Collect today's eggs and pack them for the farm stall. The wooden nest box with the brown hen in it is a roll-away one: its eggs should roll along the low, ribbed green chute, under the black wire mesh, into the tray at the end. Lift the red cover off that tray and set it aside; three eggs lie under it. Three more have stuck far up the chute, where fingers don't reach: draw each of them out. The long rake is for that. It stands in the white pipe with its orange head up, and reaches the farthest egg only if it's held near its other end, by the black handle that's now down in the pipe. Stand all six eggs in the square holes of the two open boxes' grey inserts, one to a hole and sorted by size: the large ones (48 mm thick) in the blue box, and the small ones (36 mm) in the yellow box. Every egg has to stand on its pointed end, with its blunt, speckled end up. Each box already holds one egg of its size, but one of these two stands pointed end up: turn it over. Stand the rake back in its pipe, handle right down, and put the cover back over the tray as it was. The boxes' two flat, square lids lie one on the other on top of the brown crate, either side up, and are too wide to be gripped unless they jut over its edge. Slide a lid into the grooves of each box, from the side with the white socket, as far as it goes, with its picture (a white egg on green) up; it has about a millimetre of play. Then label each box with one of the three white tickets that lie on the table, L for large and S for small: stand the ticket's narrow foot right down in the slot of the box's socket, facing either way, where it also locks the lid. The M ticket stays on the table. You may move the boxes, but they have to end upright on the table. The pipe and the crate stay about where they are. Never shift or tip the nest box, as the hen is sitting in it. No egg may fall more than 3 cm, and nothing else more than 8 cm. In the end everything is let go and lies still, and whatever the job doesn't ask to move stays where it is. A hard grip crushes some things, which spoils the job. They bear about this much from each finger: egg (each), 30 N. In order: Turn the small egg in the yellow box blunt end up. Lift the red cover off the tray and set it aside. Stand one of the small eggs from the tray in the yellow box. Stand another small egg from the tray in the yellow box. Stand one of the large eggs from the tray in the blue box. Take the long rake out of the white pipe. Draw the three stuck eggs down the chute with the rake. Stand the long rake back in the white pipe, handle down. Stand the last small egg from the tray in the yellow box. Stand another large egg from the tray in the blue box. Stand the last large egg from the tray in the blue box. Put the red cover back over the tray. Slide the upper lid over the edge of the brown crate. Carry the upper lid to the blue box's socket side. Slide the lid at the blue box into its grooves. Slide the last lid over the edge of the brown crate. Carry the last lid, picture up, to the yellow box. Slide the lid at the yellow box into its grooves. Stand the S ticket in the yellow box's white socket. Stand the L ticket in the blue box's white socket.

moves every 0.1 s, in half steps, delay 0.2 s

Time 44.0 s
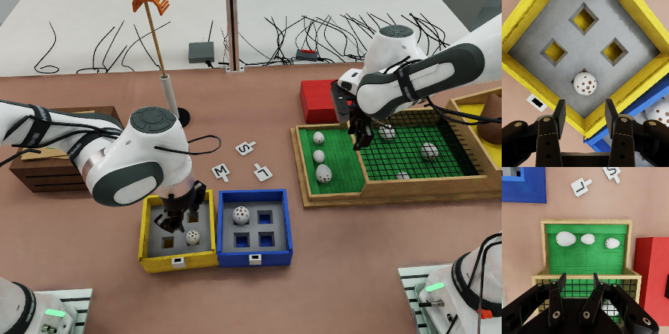C553 R578685411500600500495500600063e623550325 L461681341500600500562500579044e381549284

R499504506
R499504506
R499504504
R499504504
R492504506500510500488
R488504507500522502488
R473504508499548504490
R462504511498568508500
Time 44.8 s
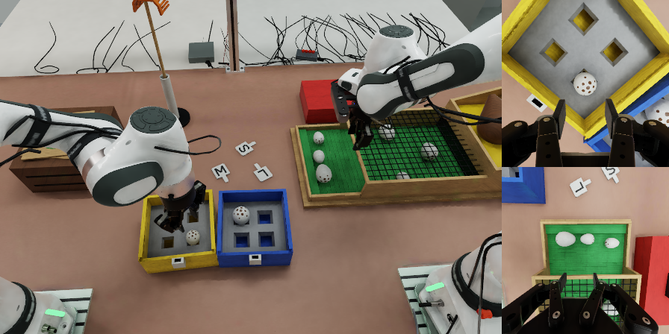C553 R578685412499600500499500600051e623550325 L461681341500600500562500579044e381549284

R447504513497590512500
R437504513496602515500
R431504513496610517500
R429504513496614517500
